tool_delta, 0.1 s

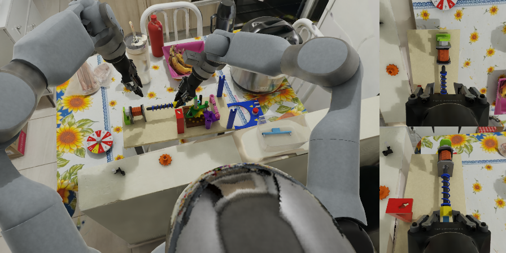R -54 789 594, -51 85 -11, -20 1 98, 25. L -171 679 571, 26 97 5, -17 0 99, 41. Camera 1019, 0 85 53, 100 0 0

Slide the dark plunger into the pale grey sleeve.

R497500503500500500475 L500500500500500500501
